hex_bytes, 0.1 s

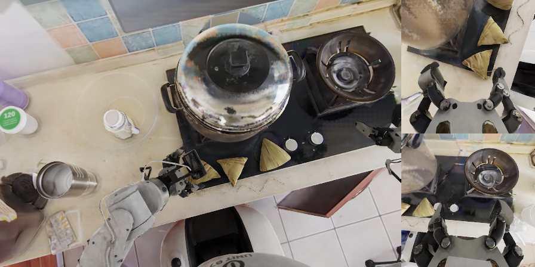R 465 654 201, -27 57 78, 95 0 32, 104. L -26 761 81, 54 69 48, 49 20 -84, 110. Camera 863, 0 97 23, 100 0 0

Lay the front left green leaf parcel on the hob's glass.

done
